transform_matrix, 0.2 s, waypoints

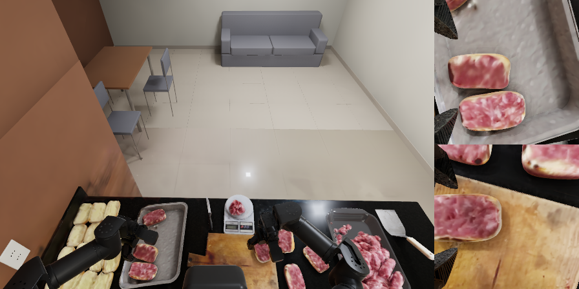R 381 -211 54, 1 0 -100, -26 97 0, 84. L 349 367 82, 0 0 -100, -97 24 0, 95. Camera -43 -23 1188, 70 3 -71, 3 -100 -1
right matrix: -0.967 -0.255 0.007 0.381 -0.255 0.967 0.000 -0.211 -0.007 -0.002 -1.000 0.054; gripper: 0.084
left matrix: -0.238 -0.971 -0.002 0.349 -0.971 0.238 0.000 0.367 0.001 0.001 -1.000 0.082; gripper: 0.095

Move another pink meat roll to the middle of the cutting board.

right matrix: -0.969 -0.246 -0.003 0.381 -0.246 0.969 0.002 -0.211 0.002 0.003 -1.000 0.042; gripper: 0.078
left matrix: -0.237 -0.971 -0.001 0.349 -0.971 0.237 0.000 0.367 0.000 0.000 -1.000 0.082; gripper: 0.094
